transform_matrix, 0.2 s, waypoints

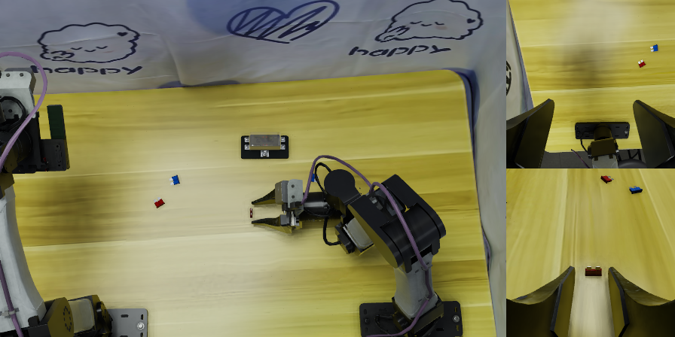R 220 -12 25, 0 99 -15, 100 0 0, 36. L 277 351 303, 47 -2 -88, -1 -100 2, 87. Camera -21 2 1338, 25 -1 -97, -2 -100 0
right matrix: 0.000 1.000 0.002 0.220 0.147 -0.002 0.989 -0.012 0.989 0.001 -0.147 0.025; gripper: 0.036
left matrix: 0.880 -0.007 0.475 0.277 0.005 -1.000 -0.024 0.351 0.475 0.024 -0.880 0.303; gripper: 0.087

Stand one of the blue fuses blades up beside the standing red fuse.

right matrix: 0.006 1.000 -0.004 0.221 0.224 0.002 0.975 -0.031 0.975 -0.006 -0.224 0.063
left matrix: 0.880 -0.007 0.474 0.277 0.005 -1.000 -0.024 0.351 0.475 0.024 -0.880 0.303
